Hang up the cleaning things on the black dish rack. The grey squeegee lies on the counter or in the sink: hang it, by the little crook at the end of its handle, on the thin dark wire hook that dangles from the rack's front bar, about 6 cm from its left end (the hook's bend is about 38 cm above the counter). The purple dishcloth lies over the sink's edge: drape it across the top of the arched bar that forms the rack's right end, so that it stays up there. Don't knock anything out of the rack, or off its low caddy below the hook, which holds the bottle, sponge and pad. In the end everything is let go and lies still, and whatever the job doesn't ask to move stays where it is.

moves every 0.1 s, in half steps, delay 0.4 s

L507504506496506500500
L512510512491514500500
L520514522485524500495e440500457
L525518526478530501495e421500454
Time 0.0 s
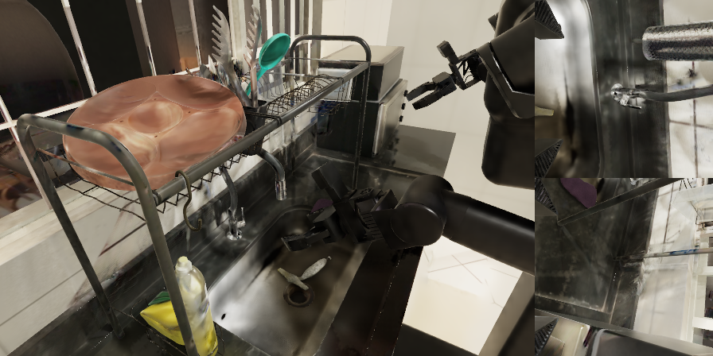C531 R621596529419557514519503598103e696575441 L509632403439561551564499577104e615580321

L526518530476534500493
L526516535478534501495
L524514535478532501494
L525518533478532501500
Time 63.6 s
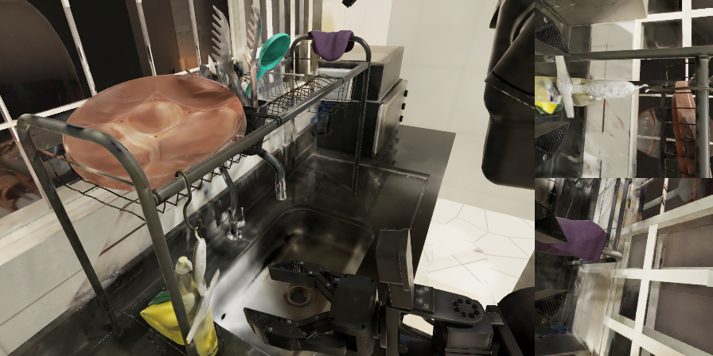C531 R560512526441577523537500593054e675465498 L490594326410517541541500591076e625548294

hold
hold
hold
hold
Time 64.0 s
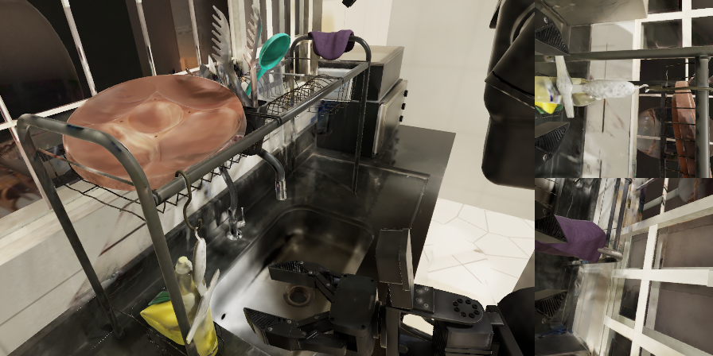C531 R560512526441577523537500593054e675465498 L490594326410517541541500591076e625548294

hold
hold
hold
hold
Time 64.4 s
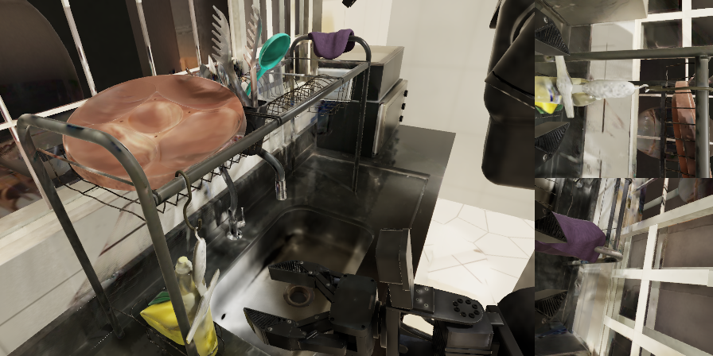C531 R560512526441577523537500593054e675465498 L490594326410517541541500591076e625548294

hold
hold
hold
hold
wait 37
done
